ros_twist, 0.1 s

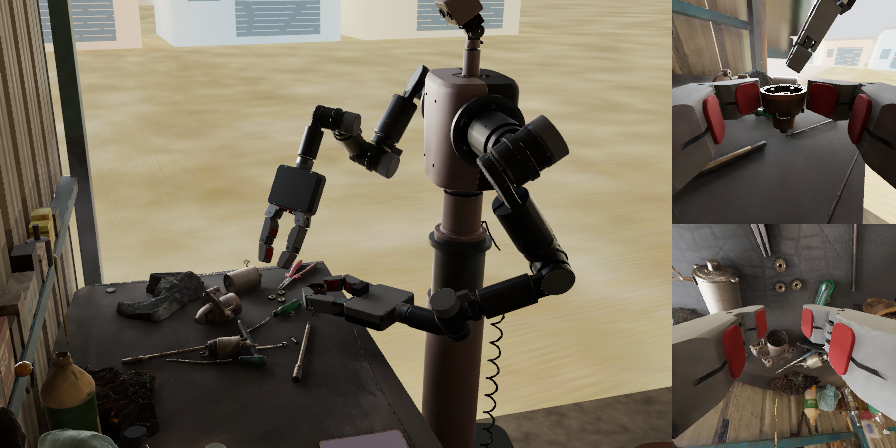R 488 -68 108, 32 33 -89, -72 70 0, 53. L 387 57 87, 72 -69 -6, -69 -72 0, 26. Base. Camera 471 1687 856, -8 -94 -34, -100 9 0

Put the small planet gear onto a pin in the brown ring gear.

right_twist: {linear: {x: -0.013, y: -0.011, z: -0.016}, angular: {x: -0.02, y: 0.00, z: 0.01}}
right_gripper: {position: 0.057}
left_twist: {linear: {x: 0.000, y: 0.000, z: 0.000}, angular: {x: 0.00, y: 0.00, z: 0.00}}
left_gripper: {position: 0.002}
cmd_vel: {linear: {x: 0.000, y: 0.000}, angular: {z: 0.00}}
